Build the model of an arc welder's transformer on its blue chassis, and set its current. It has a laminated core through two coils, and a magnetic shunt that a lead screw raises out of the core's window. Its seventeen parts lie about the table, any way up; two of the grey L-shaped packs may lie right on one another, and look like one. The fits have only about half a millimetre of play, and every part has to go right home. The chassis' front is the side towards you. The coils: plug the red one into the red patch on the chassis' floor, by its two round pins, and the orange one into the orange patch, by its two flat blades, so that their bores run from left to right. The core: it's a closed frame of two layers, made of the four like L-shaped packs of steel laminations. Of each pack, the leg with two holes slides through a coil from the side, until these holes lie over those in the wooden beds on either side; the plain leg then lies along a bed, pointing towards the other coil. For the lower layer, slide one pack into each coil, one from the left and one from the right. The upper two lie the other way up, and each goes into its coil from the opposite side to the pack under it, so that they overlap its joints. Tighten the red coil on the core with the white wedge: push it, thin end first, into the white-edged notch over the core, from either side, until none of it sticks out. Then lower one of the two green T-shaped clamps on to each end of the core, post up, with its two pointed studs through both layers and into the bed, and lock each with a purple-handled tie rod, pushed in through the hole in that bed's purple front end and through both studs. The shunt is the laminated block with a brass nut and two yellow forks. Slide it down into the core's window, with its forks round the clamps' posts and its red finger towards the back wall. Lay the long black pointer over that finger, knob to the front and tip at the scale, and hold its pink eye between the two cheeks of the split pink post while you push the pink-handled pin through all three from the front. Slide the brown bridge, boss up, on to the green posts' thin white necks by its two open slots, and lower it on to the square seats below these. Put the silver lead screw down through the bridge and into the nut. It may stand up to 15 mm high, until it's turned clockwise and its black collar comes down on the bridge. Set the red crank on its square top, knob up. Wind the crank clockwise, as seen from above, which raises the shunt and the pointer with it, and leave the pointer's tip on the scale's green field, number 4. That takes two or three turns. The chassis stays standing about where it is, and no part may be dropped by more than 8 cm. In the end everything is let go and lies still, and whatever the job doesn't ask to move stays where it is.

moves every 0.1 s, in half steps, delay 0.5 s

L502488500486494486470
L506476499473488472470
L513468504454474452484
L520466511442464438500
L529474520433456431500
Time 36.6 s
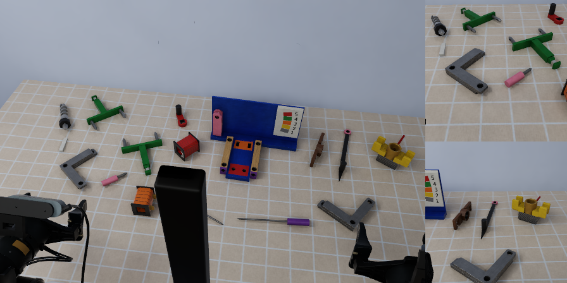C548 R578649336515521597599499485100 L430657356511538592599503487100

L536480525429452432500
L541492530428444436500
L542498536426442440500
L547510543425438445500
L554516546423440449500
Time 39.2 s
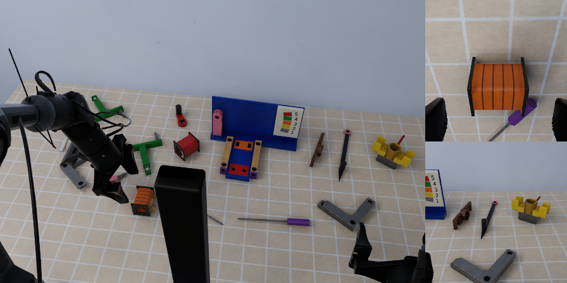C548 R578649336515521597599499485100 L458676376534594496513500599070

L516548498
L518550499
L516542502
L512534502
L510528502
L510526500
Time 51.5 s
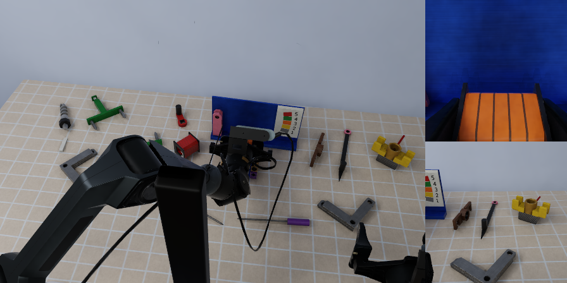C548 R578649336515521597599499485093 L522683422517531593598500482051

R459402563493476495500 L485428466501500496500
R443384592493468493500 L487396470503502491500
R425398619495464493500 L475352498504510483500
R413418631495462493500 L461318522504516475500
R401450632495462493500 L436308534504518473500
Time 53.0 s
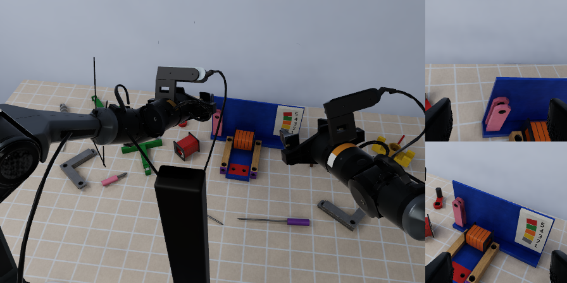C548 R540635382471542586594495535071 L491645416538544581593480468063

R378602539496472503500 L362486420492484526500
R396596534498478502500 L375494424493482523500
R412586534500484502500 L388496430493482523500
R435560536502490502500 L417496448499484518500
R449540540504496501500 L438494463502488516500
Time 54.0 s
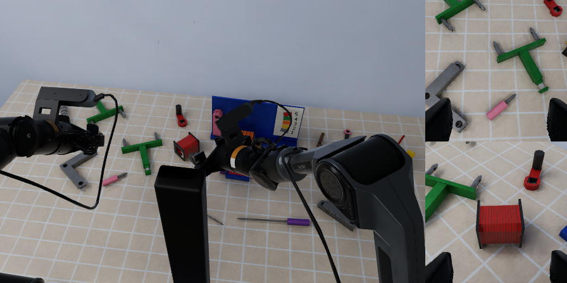C548 R496674403445552565576501565071 L438647384512572568599496486063

R492492503 L496462513517504504500
R494492503 L498466514515502504500
R494494503 L500472512510502502500
R496496501 L502480510508500499500
R498498500 L501488506
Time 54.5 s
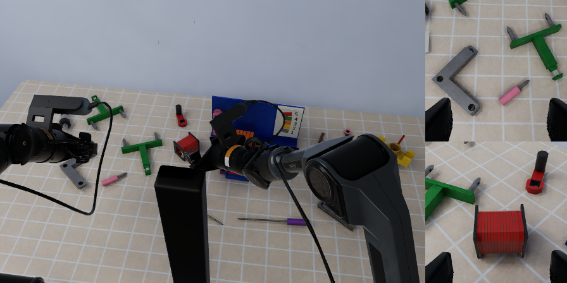C548 R494676406444552565576500565071 L435648381509574566599498489063

L501496504
hold
hold
hold
hold
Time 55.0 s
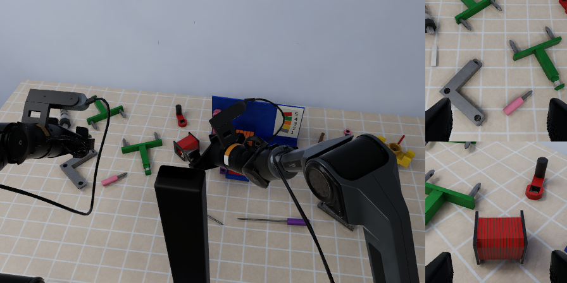C548 R493675406444550566576500565071 L434644383508570571599501488063

hold
R492514511
R481528523
R476538530
R474542530
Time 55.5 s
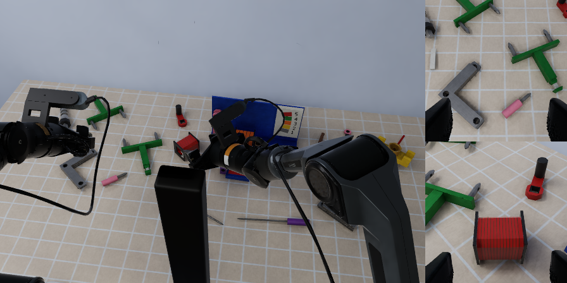C548 R493675406444550566576500565071 L434644383509570571599500487063

R478534528
R480526525
R483520521
R485520521
R494518511
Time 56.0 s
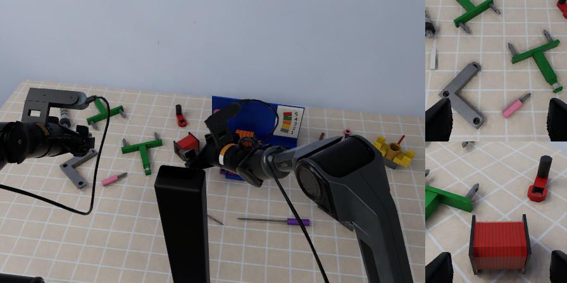C548 R490680410444550566576500565071 L434644383509570571599500487063

R501514504
R504510501
R504508499
R506508499
R506510497
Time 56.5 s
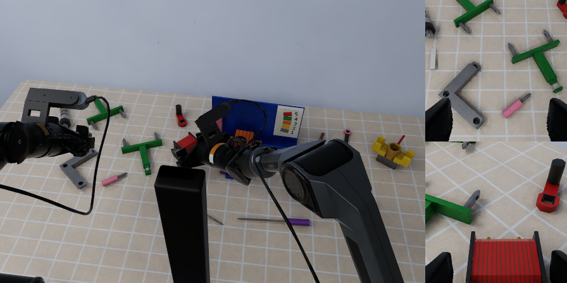C548 R485684415443548566575499566071 L434644383509570571599500487063

R504508499
R504504499
hold
hold
hold
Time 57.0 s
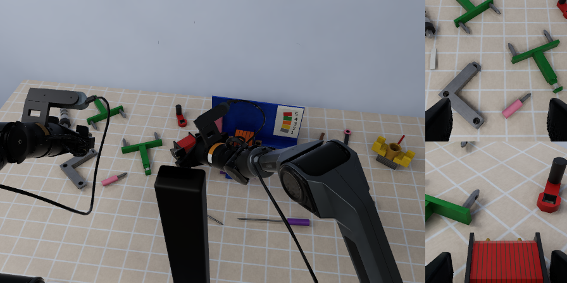C548 R485684416443549566575499566071 L434644383509570571599500487063

R500500500500500500467
R500500500500500500467
R500500500500500500481
R500500500500500500488
R500500500500500500488
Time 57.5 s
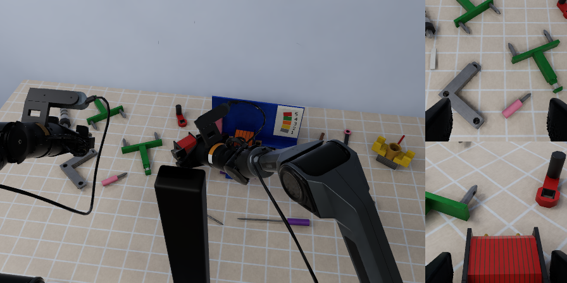C548 R485685416444550566576500565071 L434644383509570571599500487063

R500500500500500500488
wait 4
R500476500
R500452500
R503414506509498491490
R504378516520494483490
R517368520536484456490
R529372520546478430490
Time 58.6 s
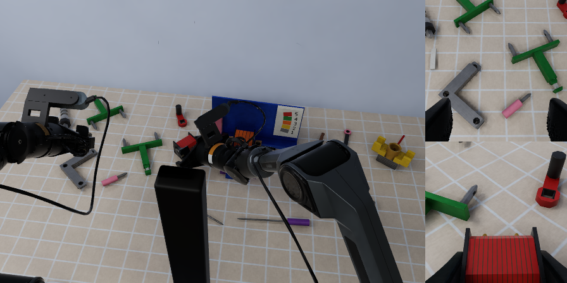C548 R485685415444550565576500565050 L434644383509570571599500487063

R544402511547472412490
R549428505544468402490
R550450494535462400490
R549460487527458399490
R547468477519452400490
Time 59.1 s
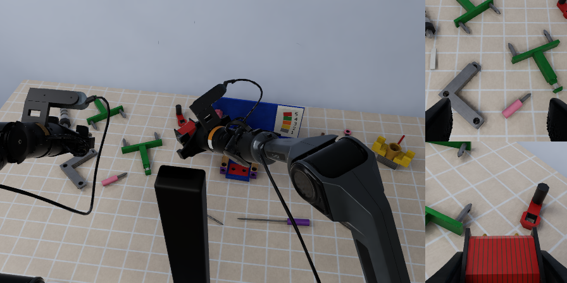C548 R488672417450555567571482568050 L434644383509570571599500487063

R546472473514450403490
R546478469508444404490
R543482465502442407490
R540490459496436410490
R540494456491434412490
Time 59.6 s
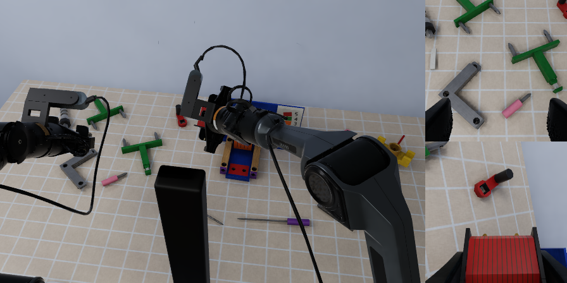C548 R499663417474566570518432571050 L434644383509570571599500487063

R537504452485430417490
R535510448482428420490
R529524449479430430490
R527538451479434439490
R517546463483452458490
